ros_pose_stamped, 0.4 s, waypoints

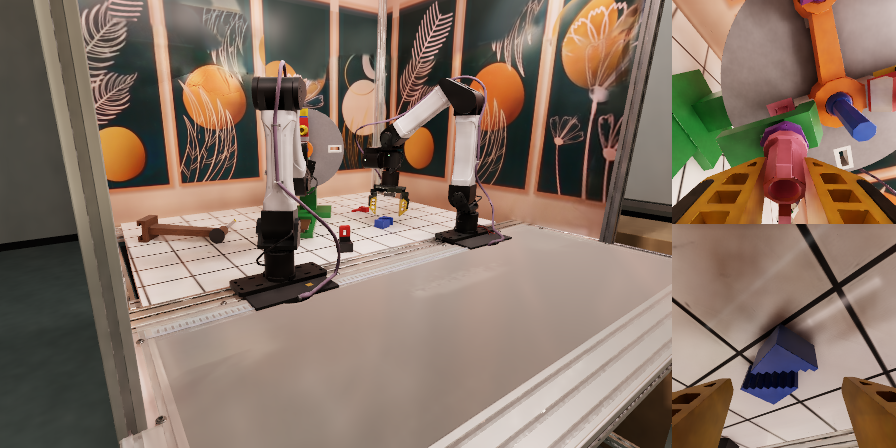R 225 -190 46, -8 15 -99, -61 -79 -7, 74. L 352 52 184, 83 -55 2, -17 -24 96, 22. Camera -667 608 328, 80 -54 -26, -55 -83 0
right_pose: {position: {x: 0.2251, y: -0.1901, z: 0.0462}, orientation: {x: -0.944, y: 0.319, z: 0.063, w: 0.057}}
right_gripper: {position: 0.0740}
left_pose: {position: {x: 0.3518, y: 0.0520, z: 0.1844}, orientation: {x: 0.661, y: 0.236, z: 0.426, w: 0.571}}
left_gripper: {position: 0.0218}

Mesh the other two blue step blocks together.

right_pose: {position: {x: 0.2244, y: -0.1797, z: 0.0710}, orientation: {x: -0.999, y: -0.047, z: 0.006, w: 0.011}}
right_gripper: {position: 0.0752}
left_pose: {position: {x: 0.3517, y: 0.0521, z: 0.1842}, orientation: {x: 0.661, y: 0.236, z: 0.426, w: 0.571}}
left_gripper: {position: 0.0115}
